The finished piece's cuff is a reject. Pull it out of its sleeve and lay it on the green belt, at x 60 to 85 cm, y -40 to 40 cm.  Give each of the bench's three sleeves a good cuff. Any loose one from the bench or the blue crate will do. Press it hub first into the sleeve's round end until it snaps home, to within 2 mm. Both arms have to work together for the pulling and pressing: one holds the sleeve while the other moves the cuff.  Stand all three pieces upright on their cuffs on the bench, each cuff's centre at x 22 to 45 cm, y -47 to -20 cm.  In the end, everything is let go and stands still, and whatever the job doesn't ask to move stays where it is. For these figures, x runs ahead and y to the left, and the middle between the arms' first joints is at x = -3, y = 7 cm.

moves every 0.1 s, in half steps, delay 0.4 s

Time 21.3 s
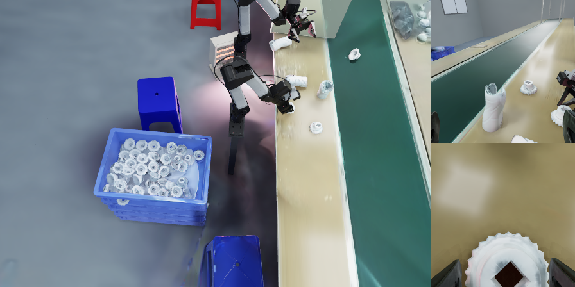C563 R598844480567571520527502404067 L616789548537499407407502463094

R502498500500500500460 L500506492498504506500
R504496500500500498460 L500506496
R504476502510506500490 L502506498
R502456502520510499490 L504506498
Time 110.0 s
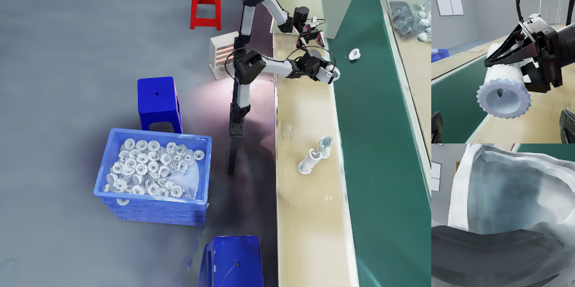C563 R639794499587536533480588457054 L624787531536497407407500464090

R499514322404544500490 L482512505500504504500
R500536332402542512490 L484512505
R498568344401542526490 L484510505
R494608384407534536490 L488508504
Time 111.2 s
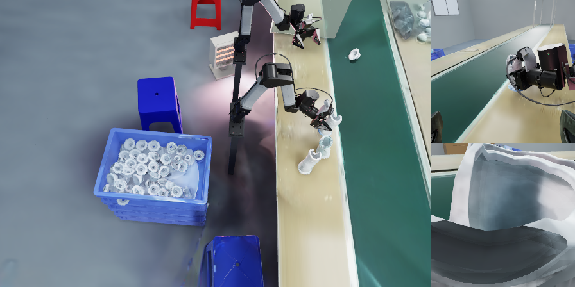C563 R643826437583523449449490414054 L619788535533497406405499467090

R500512504
R500512504
R500512504
R500512504
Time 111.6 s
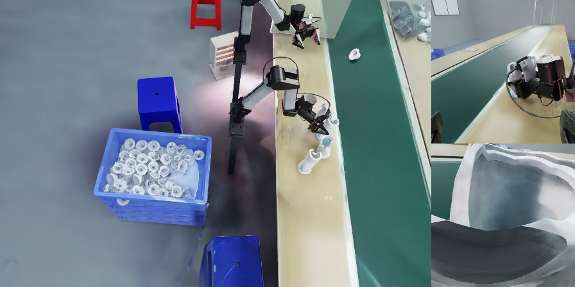C563 R642835435581522445448482416054 L619788535533497406405499467090

R500510504
R500510504
R500510504
R500510504
R500510504
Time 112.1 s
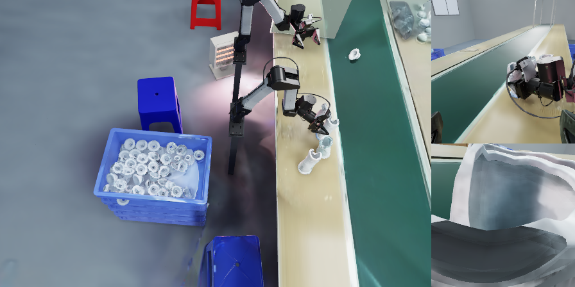C563 R642835435581522445448482416054 L619788535533497406405499467090

R500510504
R500510504
R500510504502498502535
R500510504502498502535
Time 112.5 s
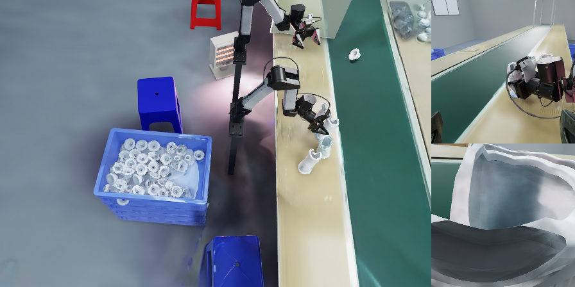C563 R642835435580522444447482417054 L619788535533497406405499467090

R500506504502498502528
R504486504
R504482504502498494500
R504482504502498494500
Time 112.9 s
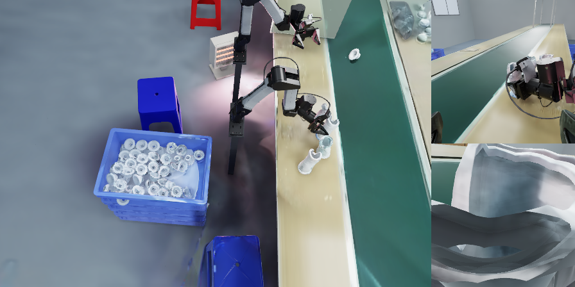C563 R642836435580523444447481417074 L619788535533497406405499467090

R504482504
R490476512
R477468521
R451448536504500498500
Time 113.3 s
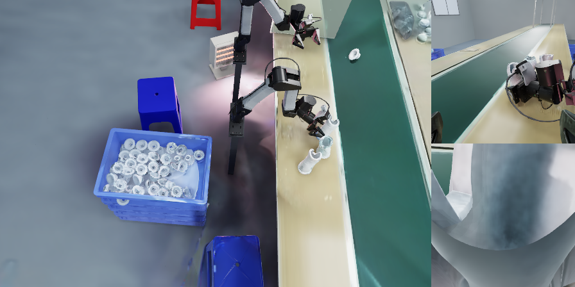C563 R641838435579525444448480417088 L619788535533497406405499467090

R434434545506502500500
R431412541512504500500
R439402530518506499500
R455400516524510499505
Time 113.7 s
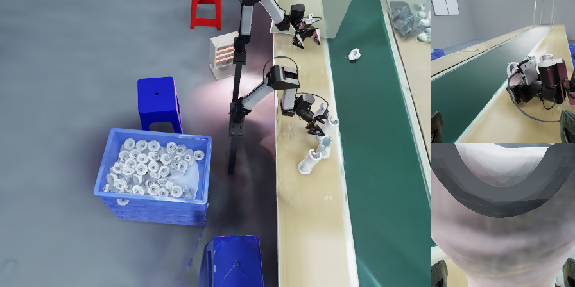C563 R639836438580525446450481416088 L619788535533497406405499467090

R468400511528512499505
R484394511532514499505
R495380514534514495500
R497378516536516493500
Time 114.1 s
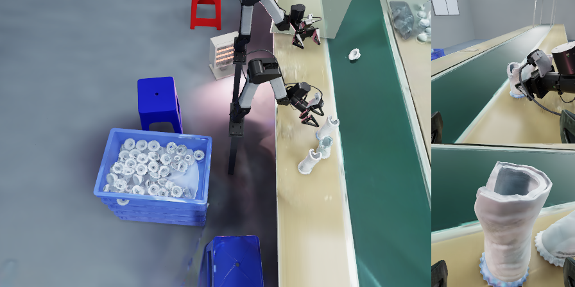C563 R628825446579535450453481414089 L619788535533497406405499467090

R497386518536514495500
R501408516530512493500
R505426514524510491500
R506454510516508491500
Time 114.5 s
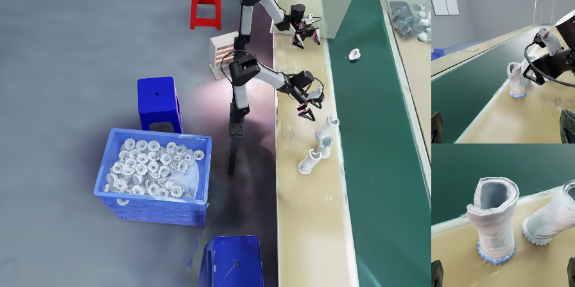C563 R621812448571551450449487415095 L619788535533497406405499467090

R508472506510504492500
R508482504504502494500
R506484502
R506484502
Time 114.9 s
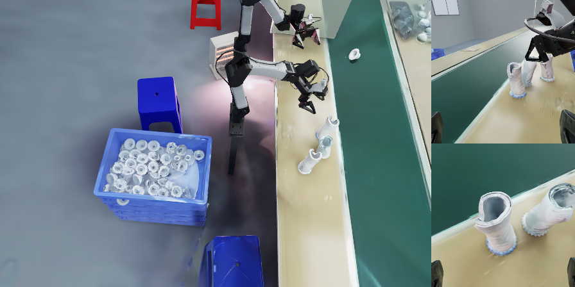C563 R620800450566559453444497417095 L619788535533497406405499467090

R506484502
R506486500
R504494498
R502498498
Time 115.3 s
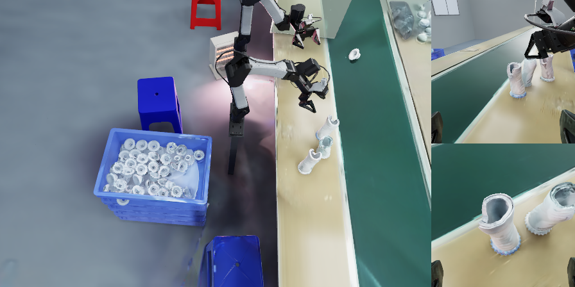C563 R620799450567559454443500418095 L619788535533497406405499467090

hold
hold
hold
hold
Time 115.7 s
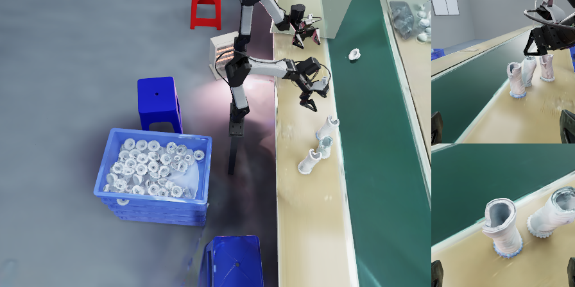C563 R621797450568558455443502418095 L619788535533497406405499467090

hold
hold
hold
hold
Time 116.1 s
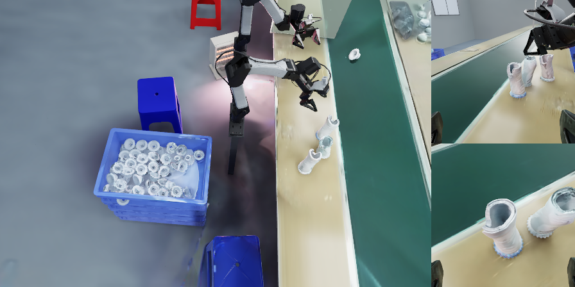C563 R621797451568558455443502418095 L619788535533497406405499467090

hold
hold
hold
hold
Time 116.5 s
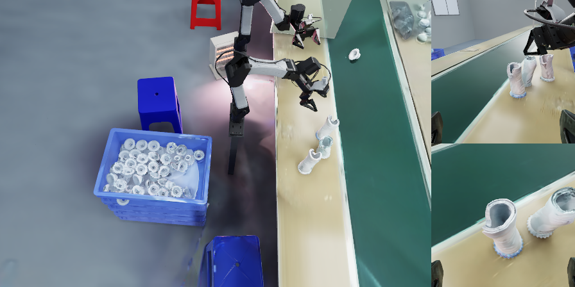C563 R621797451568558455443502418095 L619788535533497406405499467090

hold
hold
hold
hold
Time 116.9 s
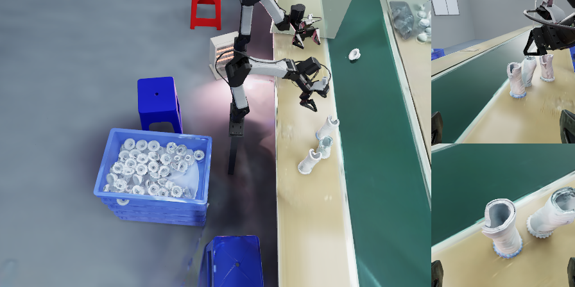C563 R621797450568558454443501418095 L619788535533497406405499467090

done
